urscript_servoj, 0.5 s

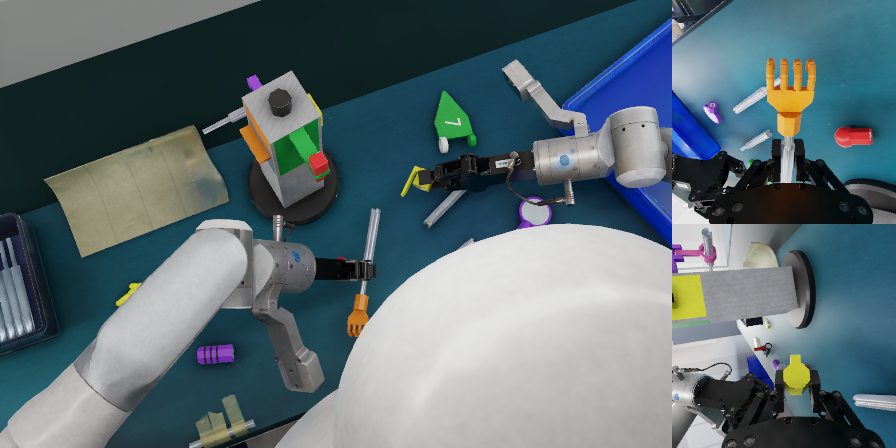R joints 31 71 -76 -97 125 30 26, 341 -154 79, 31 89 -34, -11 -32 -94, 21. L joints -37 40 65 -114 50 -49 -50, 260 -22 78, -8 -59 -80, 41 71 -57, 11. Camera 86 84 1034, 25 -10 -96, -37 -93 0
servoj([0.5418, 1.2447, -1.3187, -1.6889, 2.1881, 0.5224, 0.4552]) # right
rq_move(176) # right
servoj([-0.6471, 0.7066, 1.1275, -1.9960, 0.8794, -0.8494, -0.8718]) # left
rq_move(214) # left

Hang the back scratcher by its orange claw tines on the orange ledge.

rq_move(255) # right
servoj([-0.6091, 0.9062, 1.0406, -1.8508, 0.3224, -0.7468, -0.8340]) # left
rq_move(255) # left
